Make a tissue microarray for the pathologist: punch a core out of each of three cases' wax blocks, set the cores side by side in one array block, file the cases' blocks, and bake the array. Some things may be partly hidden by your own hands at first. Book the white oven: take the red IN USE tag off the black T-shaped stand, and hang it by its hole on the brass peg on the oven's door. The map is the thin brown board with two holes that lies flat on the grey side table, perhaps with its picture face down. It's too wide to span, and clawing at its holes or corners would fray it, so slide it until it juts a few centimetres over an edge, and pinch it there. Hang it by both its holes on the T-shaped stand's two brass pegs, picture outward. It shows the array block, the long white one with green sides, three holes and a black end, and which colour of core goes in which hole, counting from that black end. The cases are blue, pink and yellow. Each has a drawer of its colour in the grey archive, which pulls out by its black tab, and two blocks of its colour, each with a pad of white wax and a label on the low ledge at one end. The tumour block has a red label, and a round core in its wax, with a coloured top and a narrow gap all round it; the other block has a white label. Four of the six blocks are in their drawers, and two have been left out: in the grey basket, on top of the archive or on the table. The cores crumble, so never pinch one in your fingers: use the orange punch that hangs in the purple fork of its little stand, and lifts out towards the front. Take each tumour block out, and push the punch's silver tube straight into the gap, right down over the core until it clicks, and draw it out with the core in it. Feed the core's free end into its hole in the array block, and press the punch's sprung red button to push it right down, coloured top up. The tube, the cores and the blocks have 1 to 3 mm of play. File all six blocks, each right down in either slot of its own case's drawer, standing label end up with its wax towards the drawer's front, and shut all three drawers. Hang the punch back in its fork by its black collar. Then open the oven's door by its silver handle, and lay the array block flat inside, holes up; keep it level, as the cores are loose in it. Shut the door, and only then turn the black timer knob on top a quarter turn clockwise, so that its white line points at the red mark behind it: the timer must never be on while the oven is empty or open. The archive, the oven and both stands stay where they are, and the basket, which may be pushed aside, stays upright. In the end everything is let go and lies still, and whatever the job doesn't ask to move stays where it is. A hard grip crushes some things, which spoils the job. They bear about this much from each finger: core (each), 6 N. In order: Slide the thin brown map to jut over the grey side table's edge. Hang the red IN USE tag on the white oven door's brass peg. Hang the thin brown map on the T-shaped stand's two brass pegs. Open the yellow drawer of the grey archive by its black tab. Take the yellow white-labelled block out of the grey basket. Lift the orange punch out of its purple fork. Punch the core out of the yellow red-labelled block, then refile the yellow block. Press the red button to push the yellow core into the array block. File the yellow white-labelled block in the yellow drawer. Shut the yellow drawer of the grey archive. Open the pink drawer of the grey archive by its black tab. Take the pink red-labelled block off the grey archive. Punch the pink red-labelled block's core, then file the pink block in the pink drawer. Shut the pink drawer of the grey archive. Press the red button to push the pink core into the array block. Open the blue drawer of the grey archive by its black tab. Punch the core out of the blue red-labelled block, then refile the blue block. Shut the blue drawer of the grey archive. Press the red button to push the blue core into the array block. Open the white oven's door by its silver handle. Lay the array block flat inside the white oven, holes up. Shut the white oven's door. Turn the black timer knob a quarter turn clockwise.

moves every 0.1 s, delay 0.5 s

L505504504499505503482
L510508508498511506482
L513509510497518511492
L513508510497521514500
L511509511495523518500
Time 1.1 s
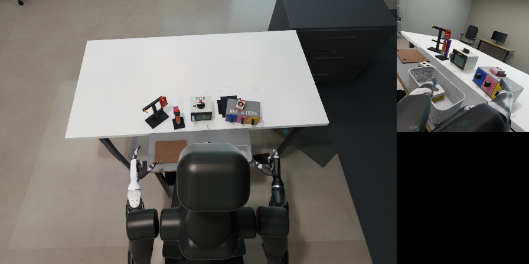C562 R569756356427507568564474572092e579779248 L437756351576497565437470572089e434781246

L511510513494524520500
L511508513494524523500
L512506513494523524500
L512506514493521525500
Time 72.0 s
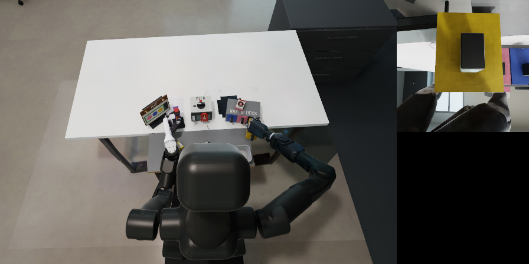C562 R571776410513545588401498516056e619728320 L466768415566499575425499566028e455779307

R499499501 L499497500
L500494500
L500495500
L499495500e495499502
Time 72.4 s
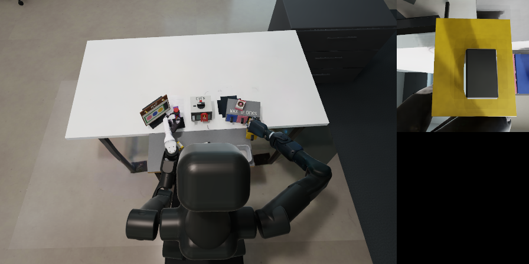C562 R572779413514546588401498516056e617731322 L466768415566498575425499566021e455779307

L501498493e495502496
L503500487500500501490
L504501483
L504502482
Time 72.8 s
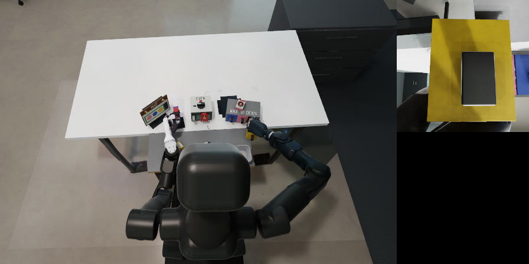C562 R572780413513546588401498516056e616731322 L466767415566499575425499566021e455779307

L502502488
L502502490
L502502490e491503493
L502501489e483502495
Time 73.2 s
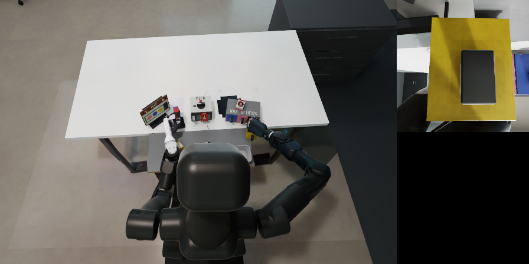C562 R572779413513546588401498516056e616731322 L467765413566498575425498566021e454780306

L501501493
Re500505498 L498500494
Re500505498 L501501493499500500490
L502501492e481499500
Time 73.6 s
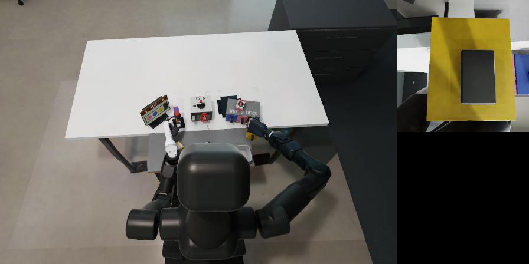C562 R572779413513546588401498516056e616731322 L468766408566498575425498566021e454781302

R499503498 L501500492
L499498494
L500499497
hold
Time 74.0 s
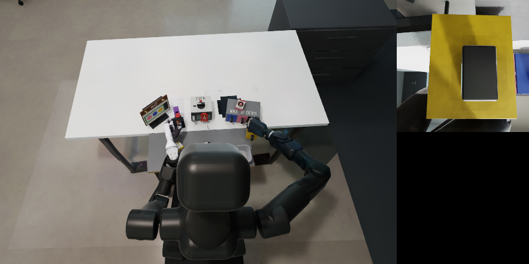C562 R572778414513545588401498516056e616731322 L469766405566498575425499566021e449782301

hold
hold
R500500500500500500460
R500500500500500500460
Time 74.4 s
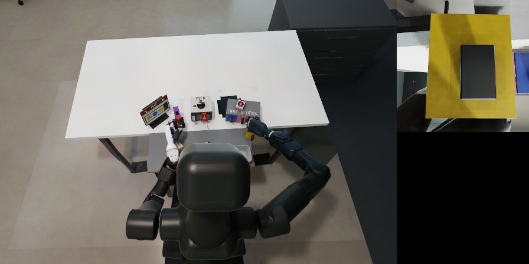C562 R572779413513545588401498516056e616732322 L470766403566499575425499566021e444782301

R500500500500500500463
R501500500500500500463
R501500501500500500463
hold
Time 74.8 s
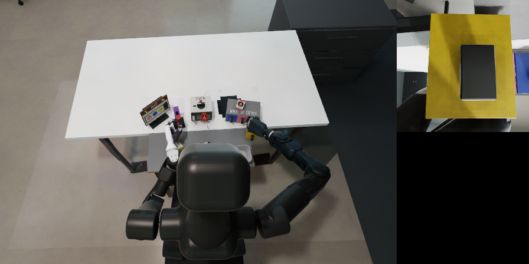C562 R572779413513545588401498516050e616732322 L470766403566499575425499566021e444781301

hold
hold
hold
R501487500
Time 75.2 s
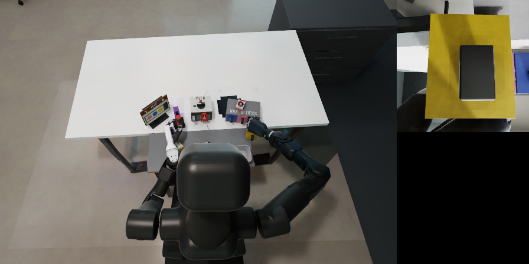C562 R571779413513546588401498516043e616731322 L470766403566499575425499566021e444781301

R501474501
R502467501
R502461503 Le488497505
R503461503 Le486496506
R503462502
R492469497501504506490 L508490495503507500490
R482477492501507510490 L518485487503513499490
R469490486497509517490 L521479481505520499490e459488505
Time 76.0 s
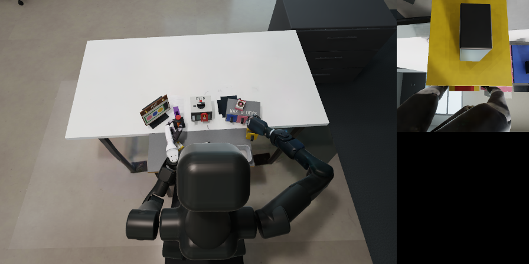C562 R571773413513547587401499515043e618728321 L470767402566499575425500566021e443781301

R463499482494511522490 L521477478506524500490e448482509
R459508480489513526490 L520475477507529504490
R457512478486514528490 L523471477508532504490
R456514479482513527490e481541502 L524473477506533505490
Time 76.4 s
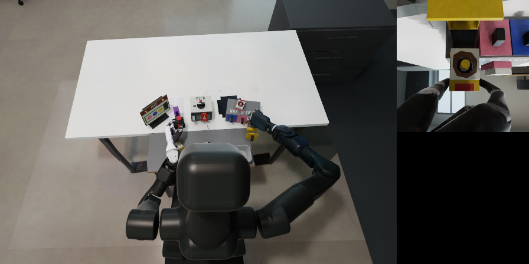C562 R570761412515547587402494519043e620723320 L471765401570498572428498570022e438780301

R456515479480511526490e476545502 L522475479505532505490e459459531
R456518479477509526490 L522475480505531506490e465455535
R455520478474508525490 L523477481505531508490
R457516481474506523490 L522480483503528507490
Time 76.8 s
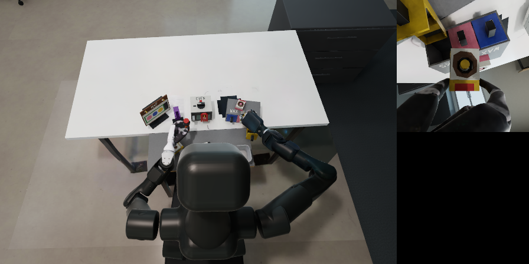C562 R558759407514560579413470539043e619729320 L482756393591494541458492591022e423774304

R458512483474504522490e465534506 L522483485502525506490
R459510485473502520490e462534506 L522493488502518505490
R454515481471500521490 L523500490501512503490
R455518480473497518490 L514509495499505501490e504492510
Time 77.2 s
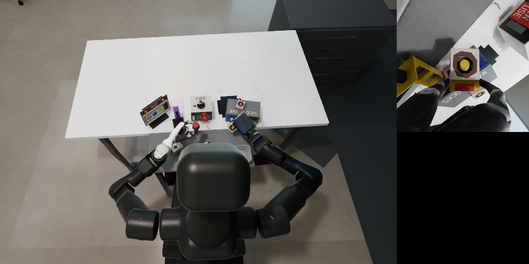C562 R545766399502583555435459564043e611742321 L493747383600498495505485599022e411762314

R461512484477496515490 L507514499e502497504
R466510487483497510490e468518503 L500517504
R468508488490498506490e467521500 L498518506
R474505489495498505490 L499511504
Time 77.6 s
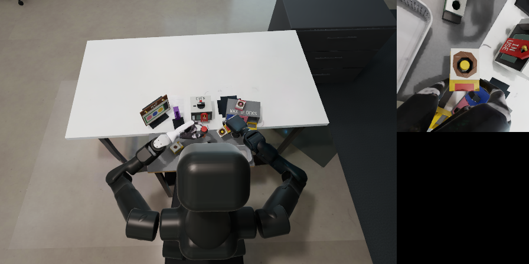C562 R531770393479595522449471581043e600752324 L502742377593507464537483591021e410753323

R486504492497498503490 L499506501
R497501498 L499503501
L499502501
L499502501
